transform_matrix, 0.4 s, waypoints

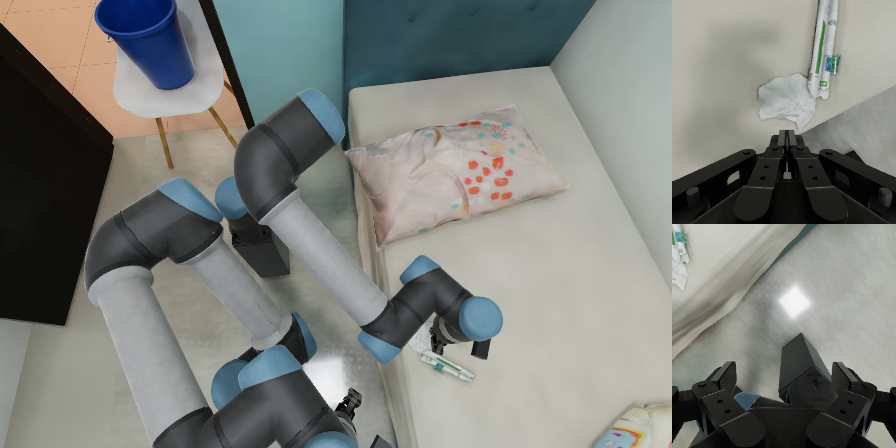R 218 -336 764, 2 1 -100, -66 -75 -2, 85. L 504 -185 605, -1 1 -100, -49 -87 0, 1. Camera 235 -224 1492, 5 39 -92, 99 -13 0
right matrix: 0.753 -0.658 0.019 0.218 -0.658 -0.753 0.008 -0.336 0.009 -0.018 -1.000 0.764; gripper: 0.085
left matrix: 0.874 -0.486 -0.006 0.504 -0.486 -0.874 0.009 -0.185 -0.010 -0.005 -1.000 0.605; gripper: 0.001

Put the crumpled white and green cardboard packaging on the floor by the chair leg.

right matrix: 0.753 -0.658 0.018 0.219 -0.658 -0.753 0.008 -0.336 0.009 -0.018 -1.000 0.764
left matrix: 0.713 -0.701 0.000 0.471 -0.701 -0.713 0.004 -0.157 -0.003 -0.003 -1.000 0.473; gripper: 0.000
